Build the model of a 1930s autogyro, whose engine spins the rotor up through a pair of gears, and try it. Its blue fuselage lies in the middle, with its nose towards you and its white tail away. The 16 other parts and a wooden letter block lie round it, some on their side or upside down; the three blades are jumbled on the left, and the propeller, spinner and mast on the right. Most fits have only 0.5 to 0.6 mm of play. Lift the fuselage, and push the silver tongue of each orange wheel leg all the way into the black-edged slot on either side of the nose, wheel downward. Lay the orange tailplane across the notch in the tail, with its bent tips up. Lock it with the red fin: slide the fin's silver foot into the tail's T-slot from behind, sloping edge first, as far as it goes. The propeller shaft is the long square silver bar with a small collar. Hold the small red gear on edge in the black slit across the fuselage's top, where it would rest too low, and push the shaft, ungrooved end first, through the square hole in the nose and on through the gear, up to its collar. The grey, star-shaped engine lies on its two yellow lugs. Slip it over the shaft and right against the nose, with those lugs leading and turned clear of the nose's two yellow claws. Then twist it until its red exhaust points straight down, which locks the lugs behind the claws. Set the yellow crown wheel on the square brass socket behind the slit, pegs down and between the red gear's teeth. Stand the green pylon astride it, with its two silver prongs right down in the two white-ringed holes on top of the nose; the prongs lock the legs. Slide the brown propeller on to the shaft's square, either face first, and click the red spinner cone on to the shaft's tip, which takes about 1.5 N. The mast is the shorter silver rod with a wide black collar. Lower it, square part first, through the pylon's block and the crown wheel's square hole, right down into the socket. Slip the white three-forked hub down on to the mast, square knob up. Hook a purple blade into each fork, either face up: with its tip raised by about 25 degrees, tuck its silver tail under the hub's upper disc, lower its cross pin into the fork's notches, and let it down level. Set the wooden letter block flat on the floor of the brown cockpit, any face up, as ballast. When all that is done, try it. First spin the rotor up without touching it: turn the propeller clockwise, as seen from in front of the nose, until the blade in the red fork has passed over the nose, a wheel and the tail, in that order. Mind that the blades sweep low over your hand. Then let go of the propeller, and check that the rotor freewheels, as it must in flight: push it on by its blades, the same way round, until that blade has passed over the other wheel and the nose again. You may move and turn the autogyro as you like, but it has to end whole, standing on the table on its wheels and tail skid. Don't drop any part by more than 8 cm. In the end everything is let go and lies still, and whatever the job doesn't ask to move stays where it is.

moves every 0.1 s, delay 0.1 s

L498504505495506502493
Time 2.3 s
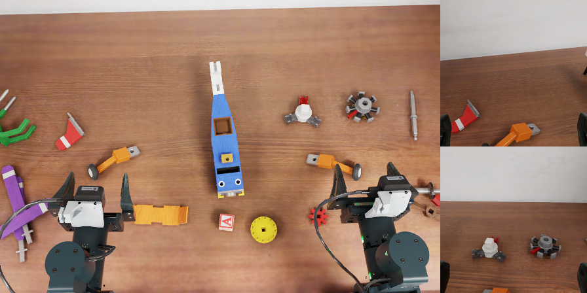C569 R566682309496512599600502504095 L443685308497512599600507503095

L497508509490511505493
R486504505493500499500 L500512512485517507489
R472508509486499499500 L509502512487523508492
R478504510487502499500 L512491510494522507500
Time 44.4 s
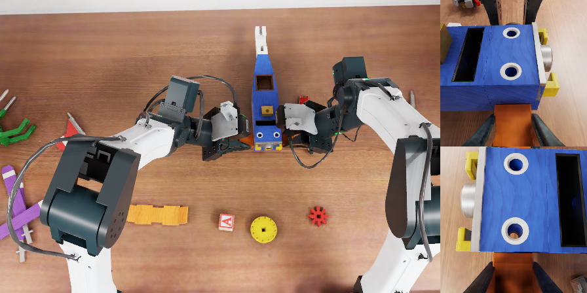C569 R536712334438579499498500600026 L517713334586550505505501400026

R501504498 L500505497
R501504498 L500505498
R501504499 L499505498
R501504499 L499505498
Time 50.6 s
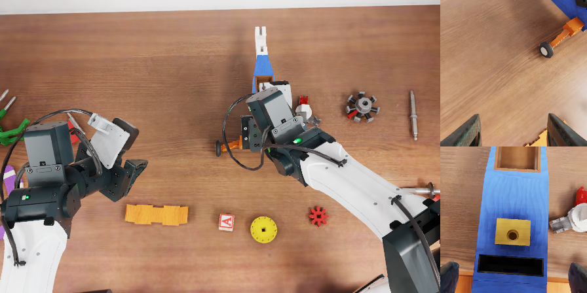C569 R526702341496581559600500506081 L460685316543571555583492445050

R500494514505505500500
R501492512505505500500
R502489511506504500500
R502487510506504500500
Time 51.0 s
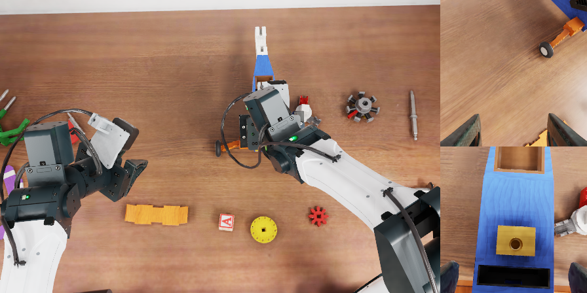C569 R525704342496581559600501506081 L460685316543571555583492445050

R502487509506504499500
R502488508505504499500
R503488509505504499500
R502489507504503499500
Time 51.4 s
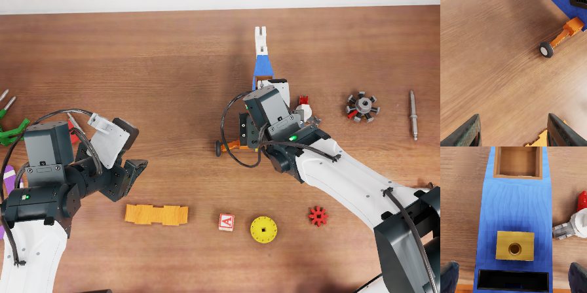C569 R525702343497579561600500504081 L460685316543571555583492445050

R502493505503502500500
R501496502
R500497501
hold
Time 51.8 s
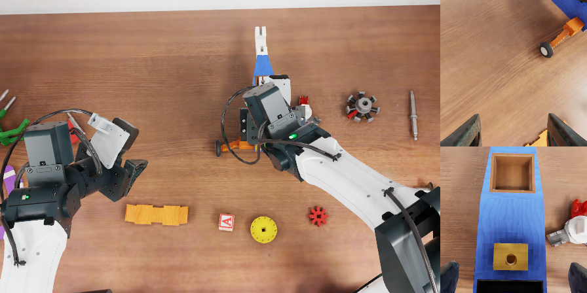C569 R526701344499578563600500502081 L460685316543571555583492445050

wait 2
R499505506
R498512512
R498513510
R500519509
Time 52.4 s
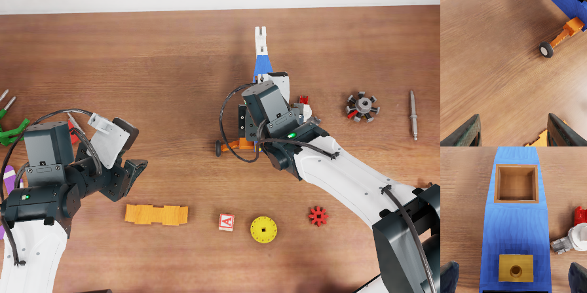C569 R524701347498576565600501502081 L460685316543571555583492445050

R500517510
R499517511
R499517508
R500515507
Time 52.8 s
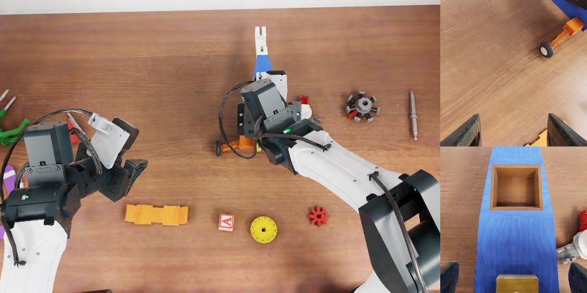C569 R524705350499576564600501501081 L460685316543571555583492445050

R500513506
R499513506
R499513506
R499514505
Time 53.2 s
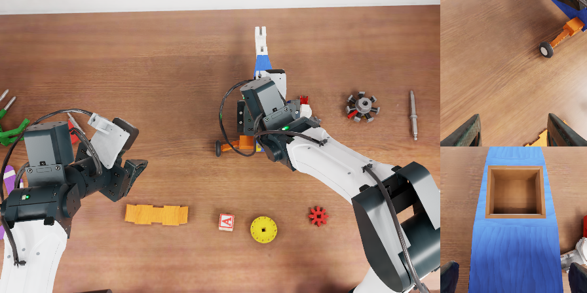C569 R524707352499576565600501500081 L460685316543571555583492445050

R500512503
R499510501
R499507501
R499507501
